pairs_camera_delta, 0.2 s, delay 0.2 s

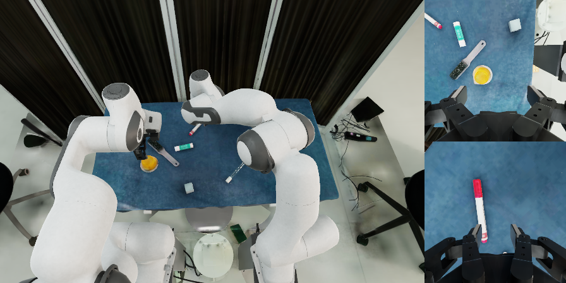R -53 -106 1249, -2 46 89, 75 60 -29, 41. L -249 18 935, 0 45 89, 2 89 -45, 85. Camera 1160, 1 -47 -88

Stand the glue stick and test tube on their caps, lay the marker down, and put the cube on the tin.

R: position x=-26 y=-16 z=+37 rotation rx=-0.8 ry=-1.6 rz=-4.2 grip=-1
